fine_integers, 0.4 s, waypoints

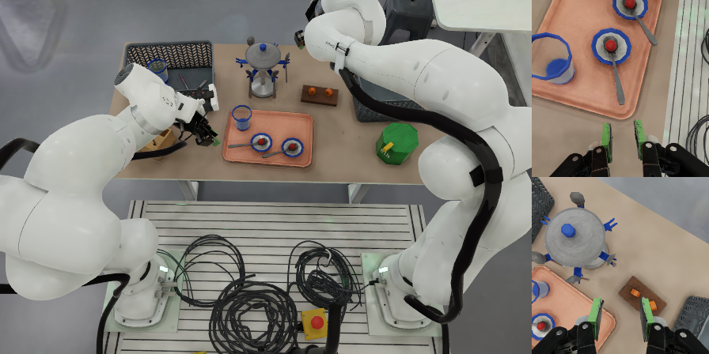R 618 -98 268, 38 22 -90, 50 -87 0, 40. L 378 185 100, 2 -52 -85, -95 -28 15, 26. Camera -226 25 1047, 45 0 -89, 1 -100 1
61772,-9830,26816,-28506,-7629,-6638,4020,37838,18500,9987,21733,-15479,4551,2582

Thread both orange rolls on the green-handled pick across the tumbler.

57612,-20778,29893,-28489,-7673,-6545,4005,37944,23039,11969,22623,-16082,-1034,2535
